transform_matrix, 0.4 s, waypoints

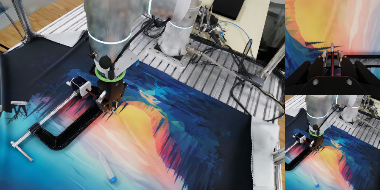R 516 -28 67, -1 0 -100, 99 -14 -1, 26. Camera 848 204 689, -57 -21 -80, -49 86 12
matrix: 0.136 0.991 -0.006 0.516 0.991 -0.136 0.002 -0.028 0.002 -0.006 -1.000 0.067; gripper: 0.026

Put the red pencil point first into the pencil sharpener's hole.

matrix: 0.134 0.991 -0.004 0.500 0.991 -0.134 0.002 -0.023 0.002 -0.004 -1.000 0.115; gripper: 0.079
